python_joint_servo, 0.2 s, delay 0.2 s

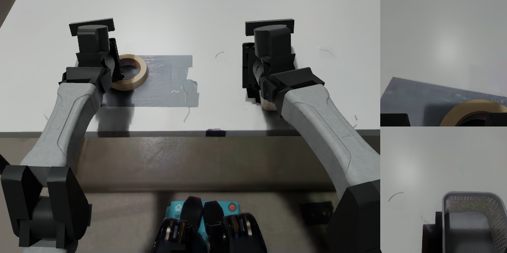R joints 14 132 123 -22 16 5, 619 -137 47, 86 -6 -51, -3 -100 7, 46. L joints -3 147 140 -23 -11 -6, 679 247 14, 86 15 -49, 18 -98 0, 23. Camera 73 21 611, 58 2 -81, 0 -100 -2
right.servo_j([0.249, 2.307, 2.139, -0.390, 0.275, 0.082])
right.gripper.move(0.046)
left.servo_j([-0.050, 2.559, 2.440, -0.403, -0.197, -0.112])
left.gripper.move(0.023)

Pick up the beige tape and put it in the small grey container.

right.servo_j([0.249, 2.257, 2.124, -0.378, 0.277, 0.079])
right.gripper.move(0.047)
left.servo_j([-0.052, 2.501, 2.417, -0.390, -0.198, -0.112])
left.gripper.move(0.020)
